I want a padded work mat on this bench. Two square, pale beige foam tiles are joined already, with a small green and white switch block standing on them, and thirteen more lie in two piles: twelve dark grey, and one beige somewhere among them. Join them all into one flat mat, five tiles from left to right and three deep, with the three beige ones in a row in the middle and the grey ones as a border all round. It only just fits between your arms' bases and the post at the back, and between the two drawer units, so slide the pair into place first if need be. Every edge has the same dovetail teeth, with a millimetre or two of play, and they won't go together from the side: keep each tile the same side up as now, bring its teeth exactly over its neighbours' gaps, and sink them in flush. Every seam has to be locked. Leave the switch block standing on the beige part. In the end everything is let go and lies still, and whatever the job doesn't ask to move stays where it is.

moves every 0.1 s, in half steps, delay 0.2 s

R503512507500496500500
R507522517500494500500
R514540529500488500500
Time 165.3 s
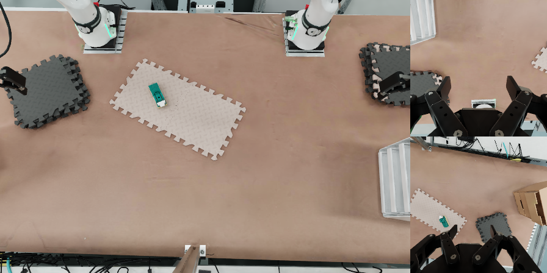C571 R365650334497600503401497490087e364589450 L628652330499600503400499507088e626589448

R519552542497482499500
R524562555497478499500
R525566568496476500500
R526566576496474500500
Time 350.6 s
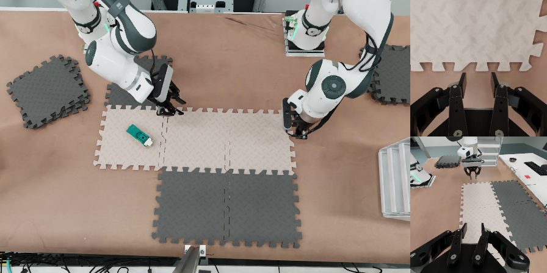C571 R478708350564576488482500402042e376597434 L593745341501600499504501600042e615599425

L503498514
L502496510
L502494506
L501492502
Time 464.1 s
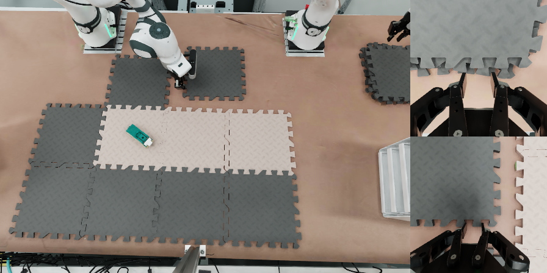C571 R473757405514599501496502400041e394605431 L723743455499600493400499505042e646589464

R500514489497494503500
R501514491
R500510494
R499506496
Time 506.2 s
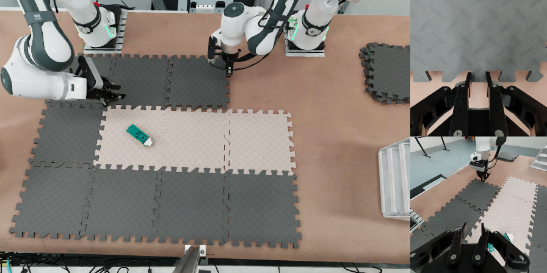C571 R420708368557576533550501413042e368591447 L527753417502600494505505600025e594597444

L496510501
L496508501
L498504501
hold
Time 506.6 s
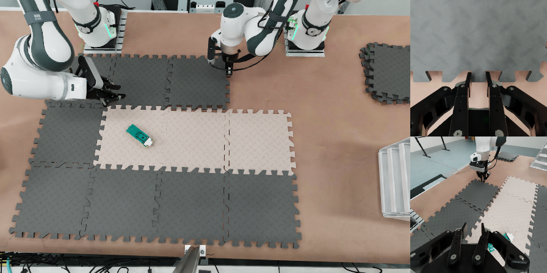C571 R420708368557576533550501413042e368591447 L527754417503600495505505600025e594597443

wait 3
L501498497
L502500495501500502490
L503500492
L504502490503500501490
L504502490
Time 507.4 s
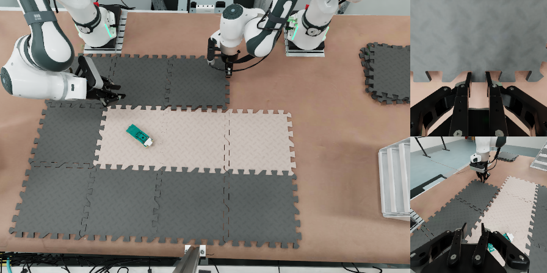C571 R420708368557576533550501413042e368591447 L527754417503600495505505600025e593598443

L506504487504500500490
L504506490
L503508492507500502490
L502508495505500502490
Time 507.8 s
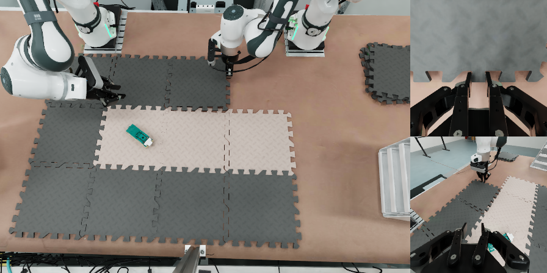C571 R420708368557576533550501413042e368591447 L527754416503600495505505600025e593598442

L501506497505498502490
L500504500505498502514
L500504500504498500510
L500502500504498500511
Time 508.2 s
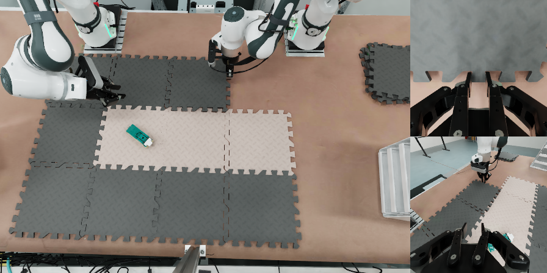C571 R420708368557576533550501413042e368591447 L528755415503600496505504600025e593598442

L500502500504498500505
L499502503
L498502505
L498500505
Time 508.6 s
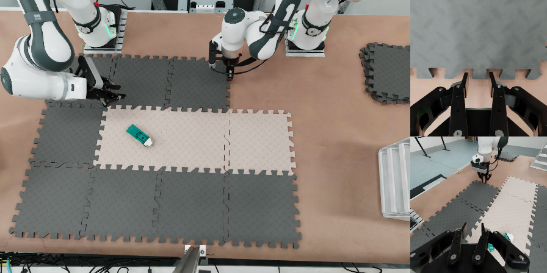C571 R420708368557576533550501413042e368591447 L528755415502600497504503600035e593598441

L498500505
hold
hold
hold
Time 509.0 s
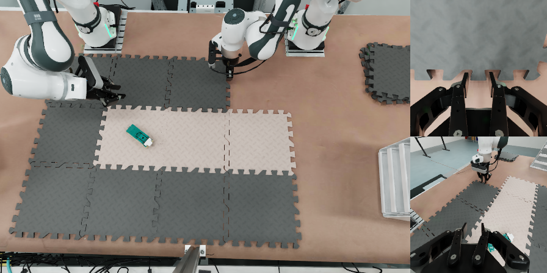C571 R420708368557576533550501413042e368591447 L528755416502600498504502600035e593598441

L506510498
L508520499
L508520499
L507516497
L500510496
L495504493
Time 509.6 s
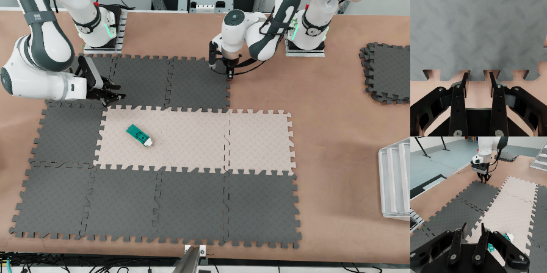C571 R420708368557576533550501413042e368591447 L528757416503600499504501600035e592599440

L491500493
L489500494
L488502496
L488502498
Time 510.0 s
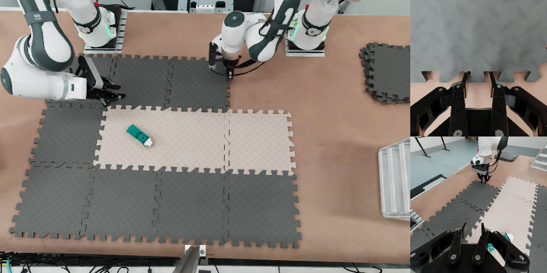C571 R420708368557576533550501413042e368591447 L528758416503600499503501600035e592599439

L489504500
L489502500
L488502498
L488502498
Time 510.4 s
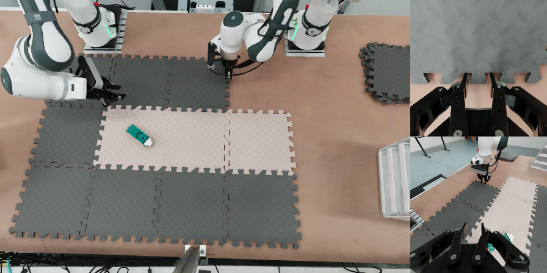C571 R420708368557576533550501413042e368591447 L526758416502600499504501600035e591600439

L493502498
L496502500
L502500499497500499505
L508498499497500499505
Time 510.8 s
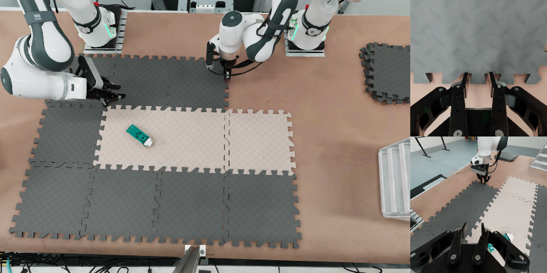C571 R420708368557576533550501413042e368591447 L525757416501600499504501600035e591600439

L508478499497500499507
L508460499
L508426499
L509396496
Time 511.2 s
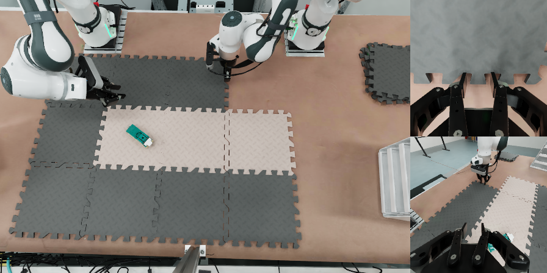C571 R420708368557576533550501413042e368591447 L525757416501600499504501600041e591600439

L515404494494500496500
L519426493494500496500
L523456497494500496500
L526480500
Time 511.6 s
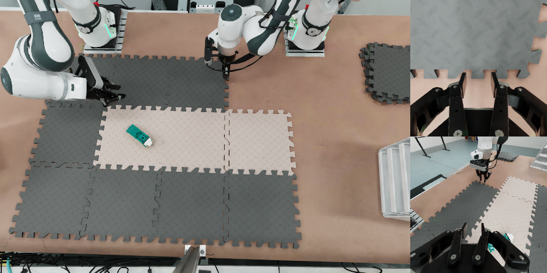C571 R420708368557576533550501413042e368591447 L523748416501600500504500600042e595596443

L527492502
L525492503
L520490501
L514486499
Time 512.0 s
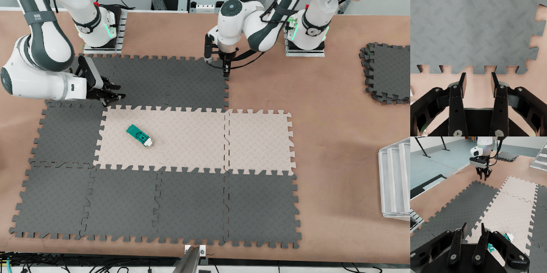C571 R420708368557576533550501413042e368591447 L524746416501600499504501600042e598595446

L508486499
L504490499
L500494500
hold
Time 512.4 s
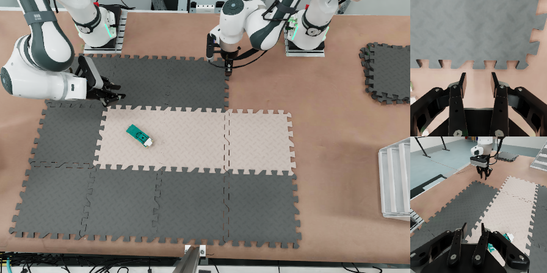C571 R420708368557576533550501413042e368591447 L526744416502600498504502600042e599594447

L496504501
L496506501
L496506501
L496506501
L496506501
L496506501
L496506501
L496506501
L505484496
L512462491
L536458473500496500500
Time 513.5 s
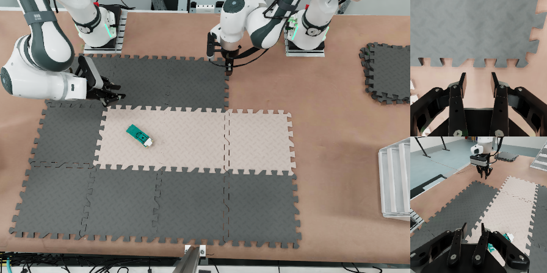C571 R420708368557576533550501413042e368591447 L526743416502600497504502600042e600593448

L559456453498492501500
L556462456496492501500
L572472454494492502500
L580480453494492500500
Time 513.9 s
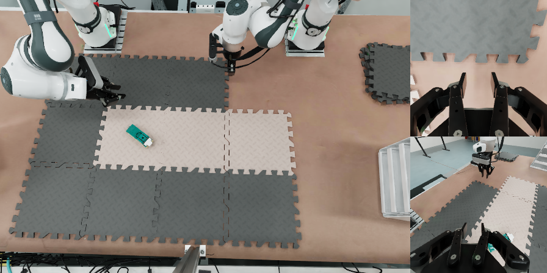C571 R420708368557576533550501413042e368591447 L529741413502600500501500600042e602592450

L565484463494494500500
L569484458494492502500
L572484454495490504500
L558484462495494504500
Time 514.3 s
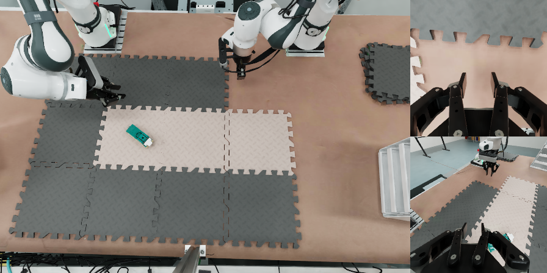C571 R420708368557576533550501413042e368591447 L539740407503600500497500600042e606590452

L567484456493492505500
L572482454493490505500
L557484465493492505500
L566482461493492505500
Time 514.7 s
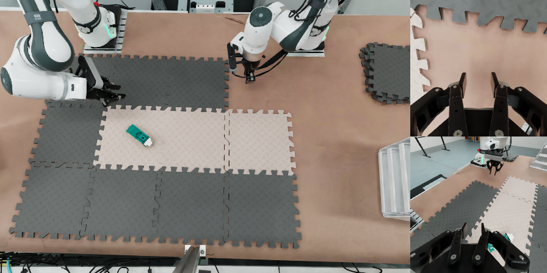C571 R420708368557576533550501413042e368591447 L547740402503600501492499600042e609590453

L574484458493492505500
L560484466493494505500
L569484462491492506500
L574484460491490506500
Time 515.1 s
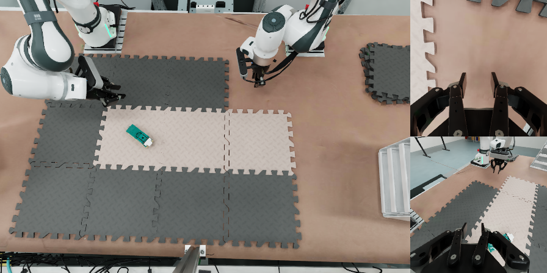C571 R420708368557576533550501413042e368591447 L557740397502600502487499599042e612589454

L558484468493492503500
L568482466493492503500
L574482464493490505500
L559482470493492505500
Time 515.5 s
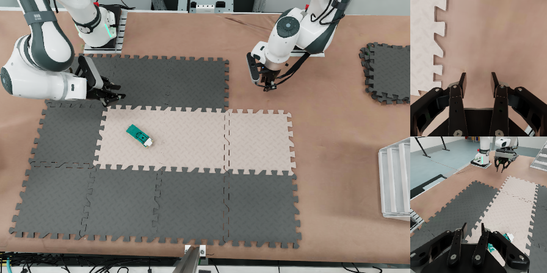C571 R420708368557576533550501413042e368591447 L566740393502600501482499598042e614588455

L571484468493490505500
L577484467493490503500
L561484474493492503500
L569484473491492504500
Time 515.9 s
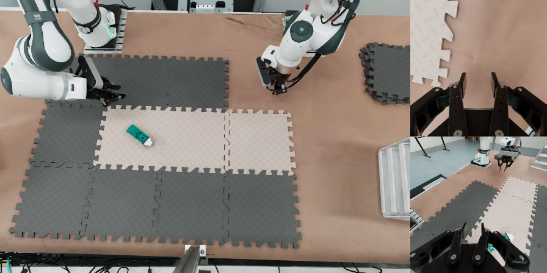C571 R420708368557576533550501413042e368591447 L575740388501600502477499597042e616588455

L577484472491490504500
L562484478493492503500
L573484478493490503500
L579484477493490503500
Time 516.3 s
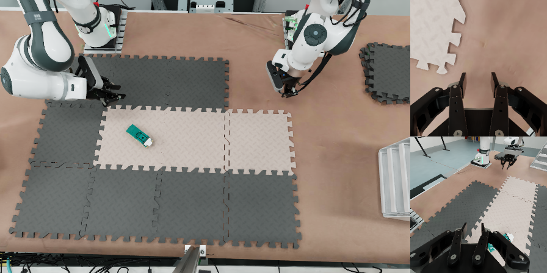C571 R420708368557576533550501413042e368591447 L585740385500600501471499596042e619588455

L564484481493492503500
L574484481493492503500
L581484481493490503500
L562484484493492503500
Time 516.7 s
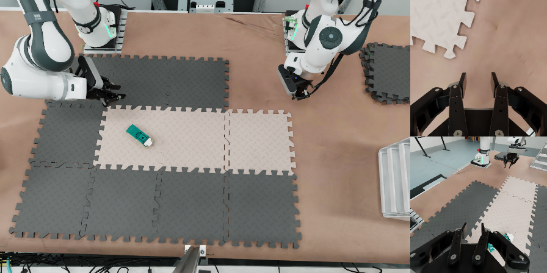C571 R420708368557576533550501413042e368591447 L595740382500600501466498594042e621588456

L571484485491490504500
L578484486491490504500
L563484490492492501500
L574484492492490501500
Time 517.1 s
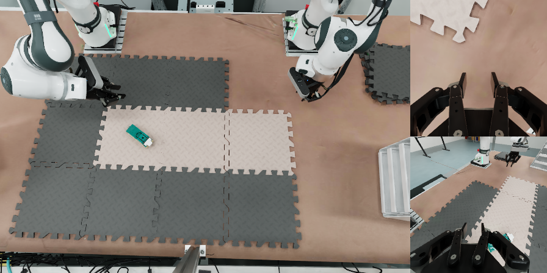C571 R420708368557576533550501413042e368591447 L605740380499600501461498592042e623587456

L581482494492488501500
L565484496492492501500
L577484498492492501500
L582484500492490501500
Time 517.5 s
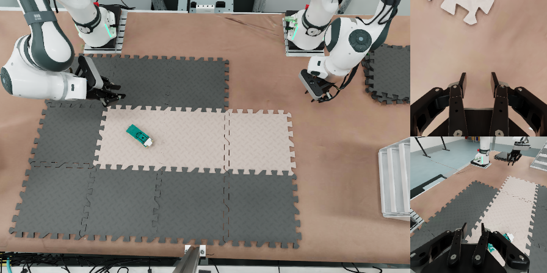C571 R420708368557576533550501413042e368591447 L615740379498600501455498589042e625587456

L566484500492494501500
L574484503491492499500
L581484504491490499500
L564484505491492499500
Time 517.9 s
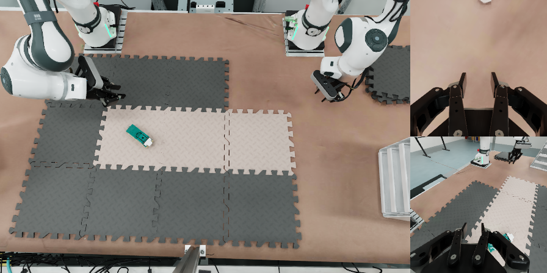C571 R420708368557576533550501413042e368591447 L625740379497600501450498586042e627587457

L575484509491492499500
L582484513491492499500
L566484510493494498500
L575484516493492498500
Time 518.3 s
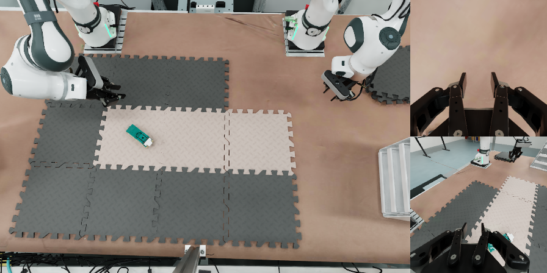C571 R420708368557576533550501413042e368591447 L635740380496600500444498583042e629587458

L579484520492492497500
L563484518492494497500
L571484521493492498500
L576484524491492499500
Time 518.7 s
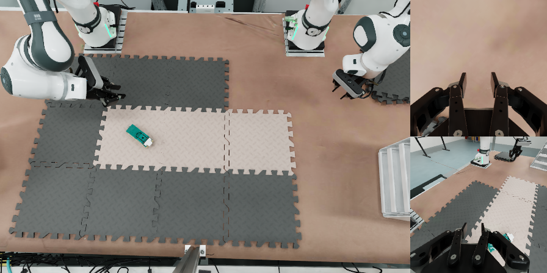C571 R420708368557576533550501413042e368591447 L645740382495600499439498579042e631587459

L561484519493494498500
L572484523492492497500
L577484526492492497500
L560484521492494497500
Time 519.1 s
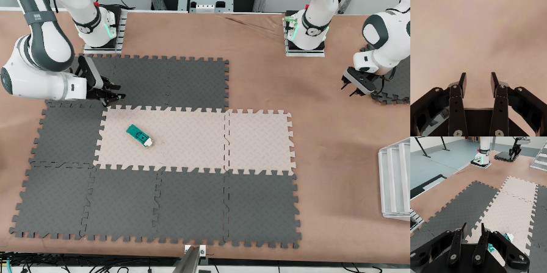C571 R420708368557576533550501413042e368591447 L655740385495600498434498576042e633587461

L570484524493494498500
L577484526493492498500
L562484521493494498500
L573484523492492497500
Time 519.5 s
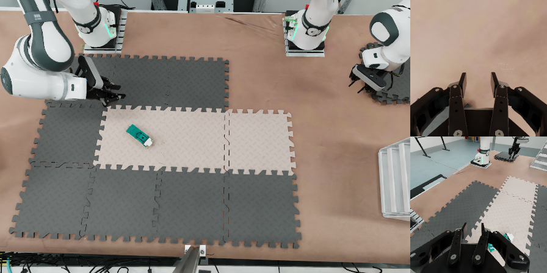C571 R420708368557576533550501413042e368591447 L664740389494600497430498572042e635587462

L580484522494490496500
L566482515494494496500
L575484520494492496500
L583486525495492498500
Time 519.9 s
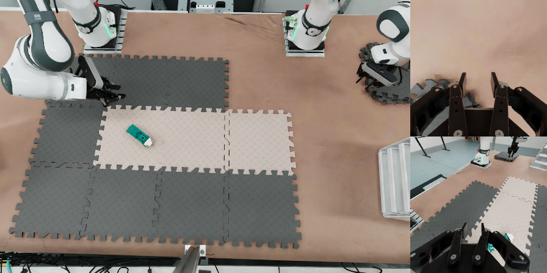C571 R420708368557576533550501413042e368591447 L673740394494600496426498567042e636587463

L568488520497494497500
L577488526497492497500
L582492528499490498500
L567492523499492498500
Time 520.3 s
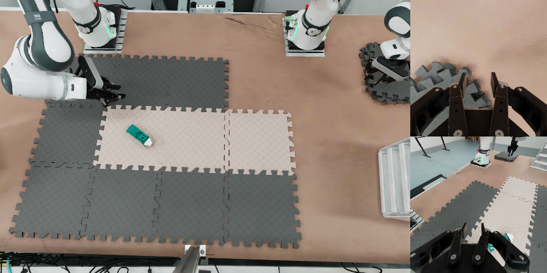C571 R420708368557576533550501413042e368591447 L682739397494600494423500564042e637587465

L576496530500490500500
L582498534500490500500
L569500528502492499500
L578500534502490499500
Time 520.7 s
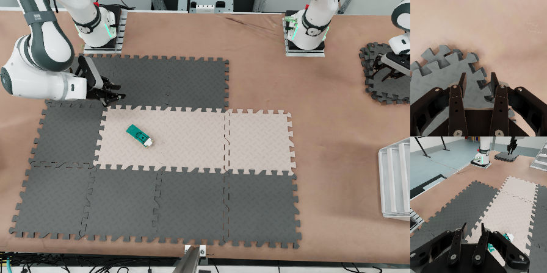C571 R420708368557576533550501413042e368591447 L691738401495600492420501559042e639588466

L584500538502490499500
L570500530502492499500
L577500538504490499500
L583500542504490499500
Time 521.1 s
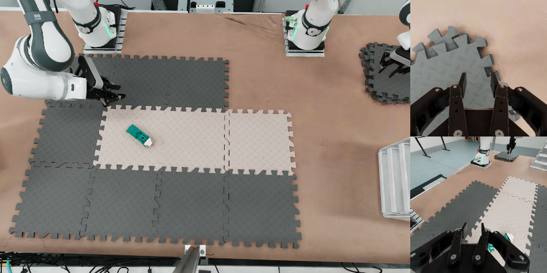C571 R420708368557576533550501413042e368591447 L700738406495599490416501555042e640588464

L570500535504492499500
L577502543504492499500
L581502547504490499500
L569500539502492499500
